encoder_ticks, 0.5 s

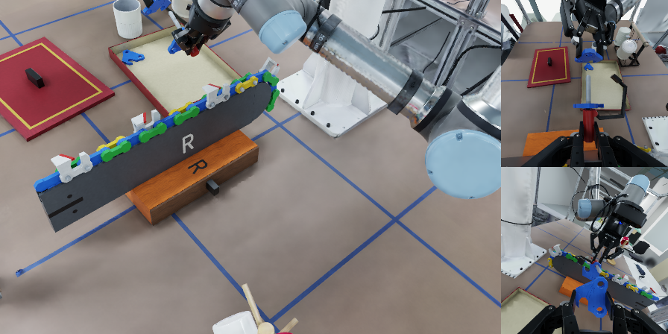R joints 52 -84 102 5 135 -8, 397 -258 309, 7 87 -48, 90 15 40, 54. L joints -34 -144 -95 -105 -123 13, 414 -106 280, -3 -50 -87, -100 6 0, 20. Camera 936 621 904, -47 -46 -75, -75 66 7
2637,1088,3209,2105,3582,1957,54,1661,413,971,853,644,2193,20

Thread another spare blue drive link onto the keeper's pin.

2622,1101,3200,2112,3564,1935,13,1661,413,971,853,644,2193,0
